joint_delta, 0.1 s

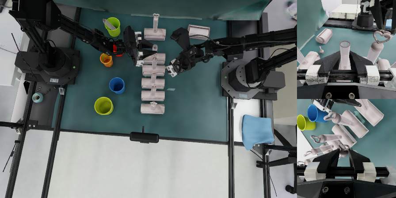R joints 4 -14 36 3 35 48, -28 -90 161, -7 53 -85, 66 -61 -44, 20. L joints 9 13 46 0 -49 0, 77 -14 127, 16 -97 -19, -99 -16 1, 17. Camera -315 -9 901, 20 1 -98, 8 -100 1

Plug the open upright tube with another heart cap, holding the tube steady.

R467474503479484390480 L500500500500500500483
